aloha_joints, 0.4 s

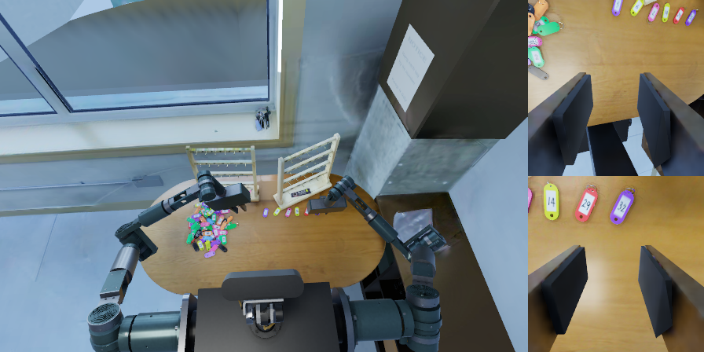R joints -50 62 46 -94 39 95 38, 504 -271 128, 21 1 -98, 3 -100 -1, 33. L joints -142 -80 152 -101 -57 93 -78, 459 85 294, 3 -33 -94, 3 -94 33, 29. Camera -95 -11 1415, 53 -1 -85, -5 -100 -2
[-2.474, -1.404, 2.661, -1.758, -1.000, 1.629, -1.354, 0.36, -0.881, 1.082, 0.806, -1.636, 0.678, 1.654, 0.668, 0.42]

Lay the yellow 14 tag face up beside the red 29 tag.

[-2.474, -1.404, 2.661, -1.758, -1.000, 1.629, -1.354, 0.36, -0.869, 0.966, 0.855, -1.736, 0.802, 1.742, 0.630, 0.41]
